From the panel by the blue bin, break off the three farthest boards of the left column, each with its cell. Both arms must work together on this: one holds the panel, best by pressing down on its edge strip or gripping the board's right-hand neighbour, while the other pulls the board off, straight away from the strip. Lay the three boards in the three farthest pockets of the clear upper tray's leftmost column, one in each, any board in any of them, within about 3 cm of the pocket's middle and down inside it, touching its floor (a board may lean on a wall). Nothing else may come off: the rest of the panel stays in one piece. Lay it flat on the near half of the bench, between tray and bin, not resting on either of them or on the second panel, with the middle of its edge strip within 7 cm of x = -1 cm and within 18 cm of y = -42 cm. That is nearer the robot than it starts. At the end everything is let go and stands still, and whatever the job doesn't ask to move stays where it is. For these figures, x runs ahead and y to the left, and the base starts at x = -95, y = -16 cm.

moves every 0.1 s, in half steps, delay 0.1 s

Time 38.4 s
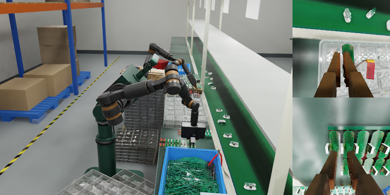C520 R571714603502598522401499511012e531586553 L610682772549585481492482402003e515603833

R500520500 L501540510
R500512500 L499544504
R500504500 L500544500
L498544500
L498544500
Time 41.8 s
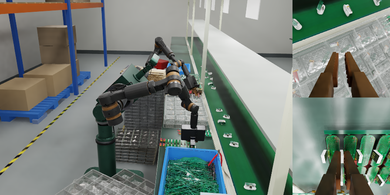C520 R571717603502598522401499511003e532588554 L598678722537584460440489421007e532585809

L467510373506542497500
L467508373504542497500
L467508373504540497500
L467508373504540497500
L464508372504540497500
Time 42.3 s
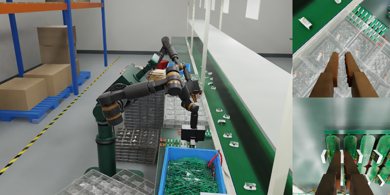C520 R570717603502598522401499511003e532588554 L590679689524584452414494449007e546584787

L464508372504540497500
L464508372504540497500
L464508372504540497500
L467512373504538497500
L467516373504538497500
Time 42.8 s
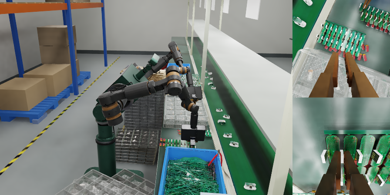C520 R570717603502598522401499511003e532588554 L582680659510586449402499479007e557592765

L469530377502534498500
L469542379500528500500
L473558387502522500500
L475568390502520500500
L478572400500516502500
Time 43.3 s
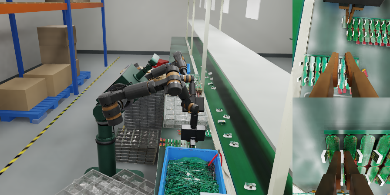C520 R570717603502598522401499511003e532588554 L576694626499586450400501505007e562609737

L479574406500512502500
L485568437500508500500
L487564465500506502500
L492548489
L497532496
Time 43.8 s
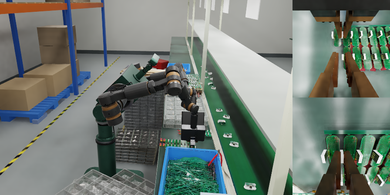C520 R570717603502598522401499511003e532588554 L573708614494586450401499510007e562622722

L500516500
L500506500
hold
hold
hold
L496506499500500498506
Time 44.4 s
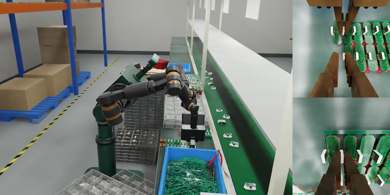C520 R570717603502598522401499511003e532588554 L573709614494586450401499511007e562624722

L494514497500500498506
L496510499
hold
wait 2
L498506500
L498514500
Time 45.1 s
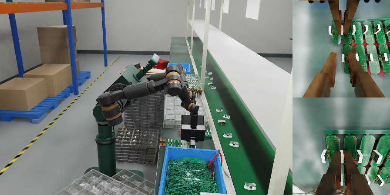C520 R570717603502598522401499511003e532588554 L573711614495586450401501511012e562624721

L498516500
L498514500
L498506500
hold
hold
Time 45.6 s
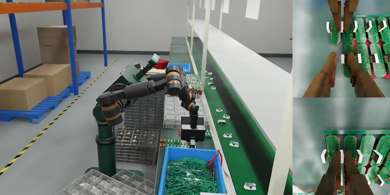C520 R570717603502598522401499511003e532588554 L572714614495586450401501511012e562625721

hold
L500502500
L498502500
L498500498500498500487
L500500500500498500487
L500500500500500500495
hold
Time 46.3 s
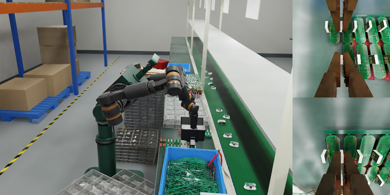C520 R570717603502598522401499511003e532588554 L572715613495586450401500510003e562625721

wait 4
L502500514
L506498527
L507492537
L508488541
L508464529
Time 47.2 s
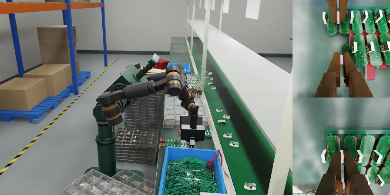C520 R570717603502598522401499511003e532588554 L571714620494587450401500511003e563622725

L504444516
L505452505
L502468502
L500486500
L500496500
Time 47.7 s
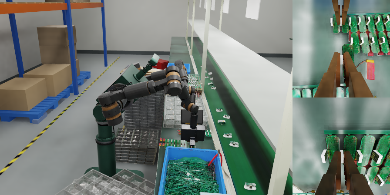C520 R570717603502598522401499511003e532588554 L573704622495587450401501511003e564617730

hold
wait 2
R500500500500500500514 L503490508
R500500500500500500509 L504478516500496500498
L507452533500492500498
L509432549500492500498
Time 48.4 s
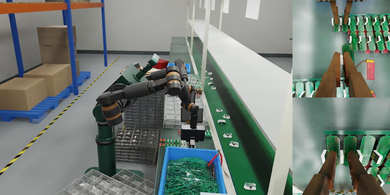C520 R570717603502598522401499511012e532588554 L573700626496587450400500509003e563612735

L515416567498488500498
L515408577498484500498
R500486500 L518420586498478498498
R500474500 L517438595498474500498
R496458501 L517462609498470502498
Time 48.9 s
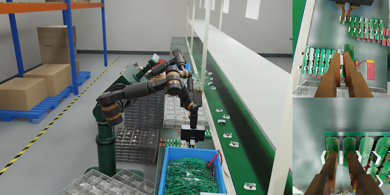C520 R570714602502598521401499511012e530586553 L576679649504586449401498488003e558594758

R490446503 L518478615498466502498
R480476505 L519492623498464502498
R470510504 L520496627496462503498
R478522501 L518500629496462503498
R492522501 L516500627496462503498
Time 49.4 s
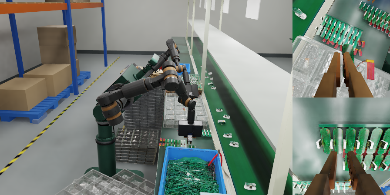C520 R565711604502598522401499511012e527582553 L580678678518585451409495459003e548584780

R500512500 L516500627496460503498
R500504500 L516500627496460503498e442494595
L515500625496462503498e446516604
L515500623494462503498
L515500625495460505498
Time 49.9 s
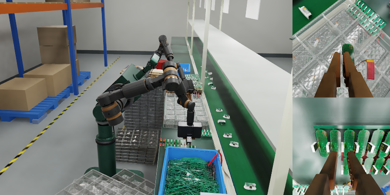C520 R565712604502598522401499511012e528582554 L585679715533584458433490427003e531585808

L515500625495460505498
L515500623494460503498
L515500621494460503498
L512500619494462503498
L514500619494462503498
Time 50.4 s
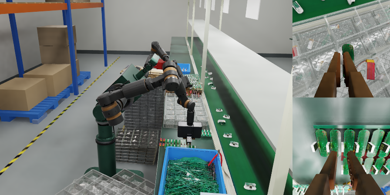C520 R565712604502598522401499511012e528582554 L589680746543585470461487409003e518605830

L513500611492464503498
L514500601492466503498
L513498577492472501498
L511498563494478499498
L506500544496486501498
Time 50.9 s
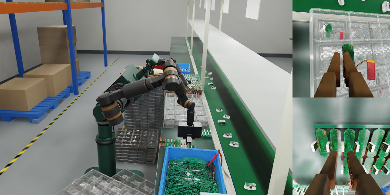C520 R565712604502598522401499511012e528582554 L591680772549585480489483402003e508639842

L504500526498492500498
L502500512
hold
hold
hold
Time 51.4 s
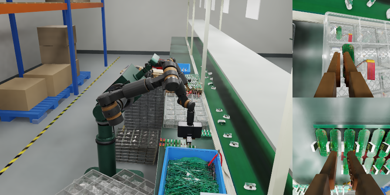C520 R565712604502598522401499511012e529583554 L592681775549585481493482402003e506648842

R498510498500500502500 L500516500
R498520498 L500530500
R498522498 L498544500
R498522498 L498554500
R500512500 L496556501
R500504500 L496552501
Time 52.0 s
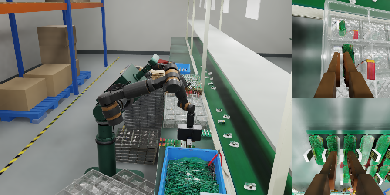C520 R565716603501598522401499511012e530585555 L592692776550585481493482402003e504654841

L498540500
L498530498
L498516500
L498506500
hold
